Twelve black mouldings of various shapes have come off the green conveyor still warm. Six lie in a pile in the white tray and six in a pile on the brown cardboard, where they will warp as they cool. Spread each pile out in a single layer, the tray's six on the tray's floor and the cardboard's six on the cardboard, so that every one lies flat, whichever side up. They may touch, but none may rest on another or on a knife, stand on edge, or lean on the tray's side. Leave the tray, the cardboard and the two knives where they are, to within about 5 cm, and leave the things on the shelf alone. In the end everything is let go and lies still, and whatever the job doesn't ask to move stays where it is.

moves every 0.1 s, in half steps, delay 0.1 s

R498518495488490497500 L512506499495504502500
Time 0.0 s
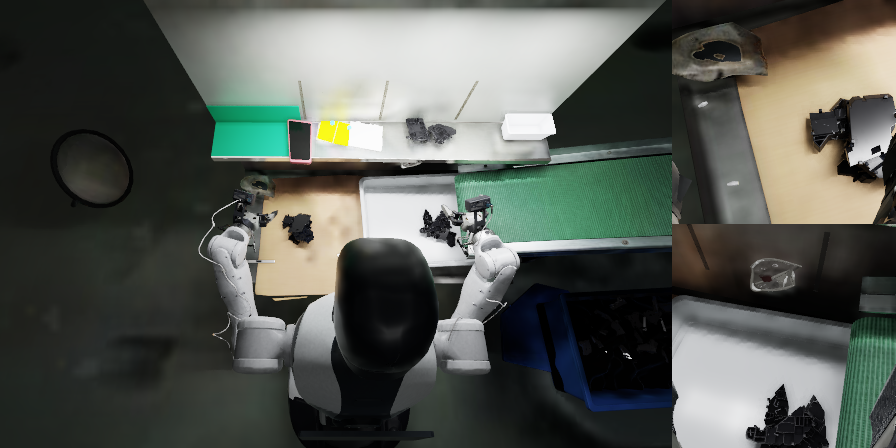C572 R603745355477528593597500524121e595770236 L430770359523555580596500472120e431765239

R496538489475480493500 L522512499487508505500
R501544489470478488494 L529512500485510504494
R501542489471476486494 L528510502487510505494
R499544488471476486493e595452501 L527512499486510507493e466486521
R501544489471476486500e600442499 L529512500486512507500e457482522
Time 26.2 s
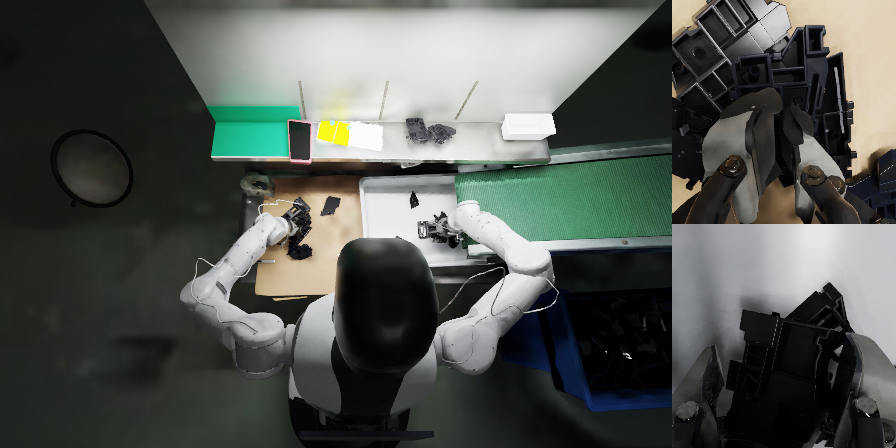C572 R600820344474597501499498600068e629706287 L461818355531590531569501428000e401736272

R486442502 L518442533
R490464502 L511464523
R496484505 L506484512
R499496502
R499496502
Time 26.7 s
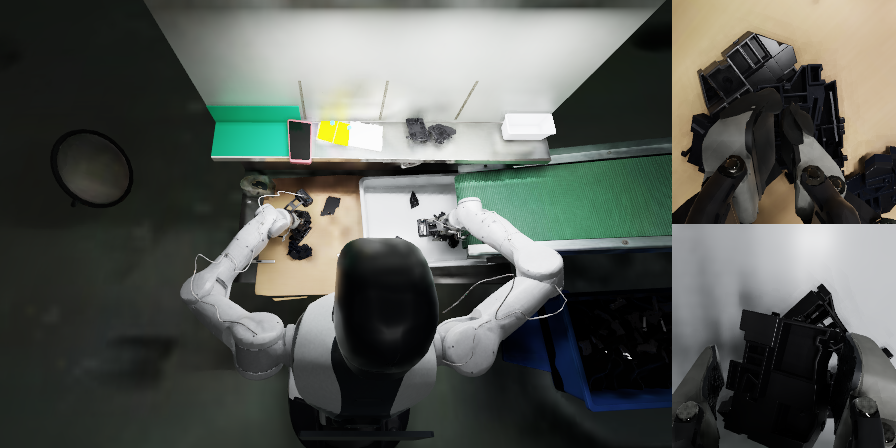C572 R599814344474597502498498600068e631702284 L464811359532589532569501428000e402735274

R499496502
R499496502
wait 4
R471500511
R442500519499500502490
R429500524498500504490
R432500523
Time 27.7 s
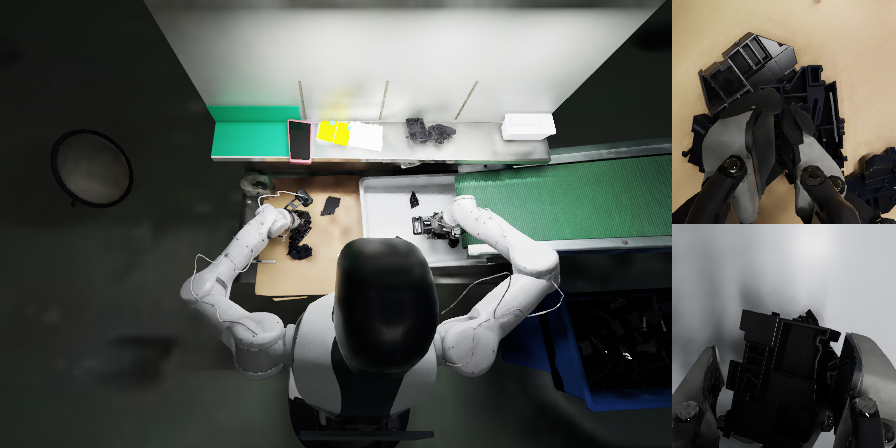C572 R590813346473596501500499600068e628702288 L464811359532589532569501428000e402735274

R431502525499502502490
R429500524
R432508523499500502490
R429516524
R442516519499500502490
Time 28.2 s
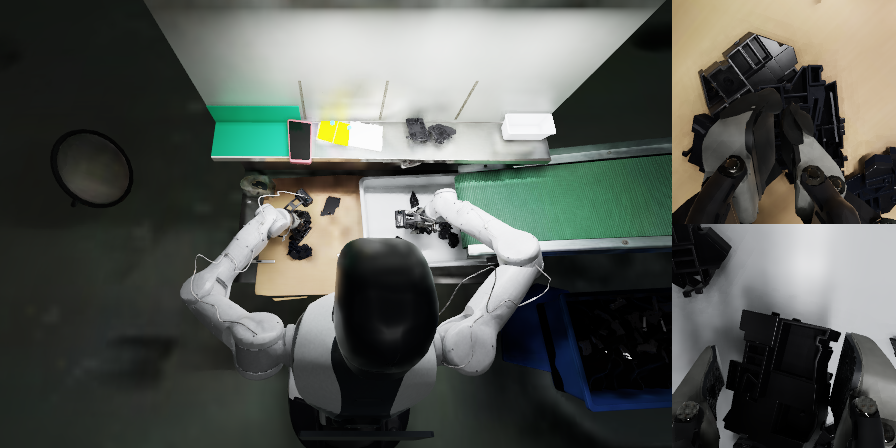C572 R574814352472596501501500600068e619704296 L464811359532589532569501428000e402735274

R466538511
R487562505
R493556497
R495534496
R497512501500500500522
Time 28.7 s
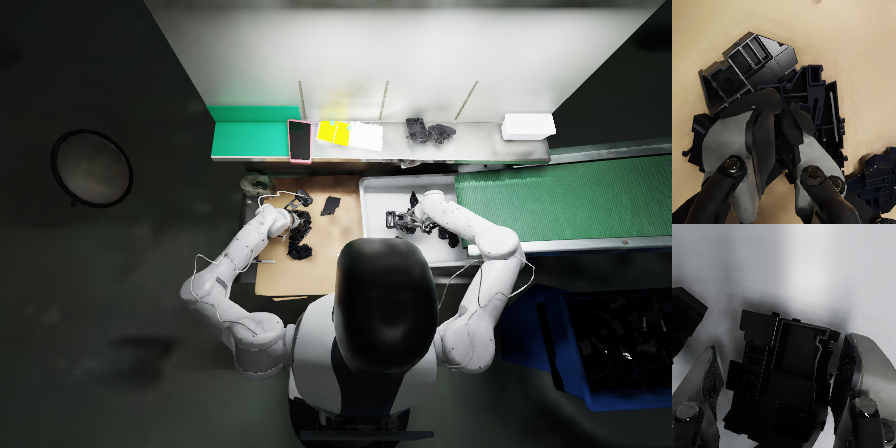C572 R570824354471596500502500600068e614710299 L464811359532589532569501428000e402735274

R497502501500500500522
R500468500500504509521 L501490503501500498523
R506438501501508516507 L502482505502500496523
R512422508503510517500 L502476505504500497518
R506450507502504510500 L500484504
